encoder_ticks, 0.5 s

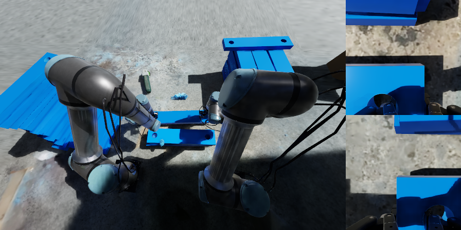R joints 86 -48 123 -165 -90 -10, 494 -211 42, 0 0 -100, -11 99 0, 39. L joints 67 -50 132 -172 -90 -29, 443 259 40, -1 0 -100, -10 99 0, 39. Camera 84 -10 968, 40 9 -91, 10 -99 -5
3022,1505,3444,174,1020,1931,39,2809,1482,3549,93,1025,1717,39

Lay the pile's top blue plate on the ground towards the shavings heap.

3023,1522,3437,160,1021,1931,0,2811,1502,3542,77,1024,1719,0
